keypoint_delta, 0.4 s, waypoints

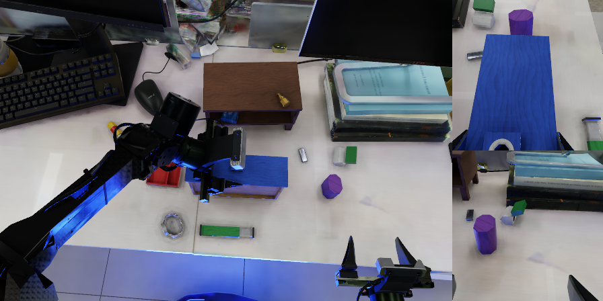R 296 674 71, 5 23 97, 100 -6 -4, 88. L 22 641 217, 78 62 -6, -7 0 -100, 64. Camera 769, 0 93 37, 100 0 0

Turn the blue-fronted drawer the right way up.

L510458479497514566489502484
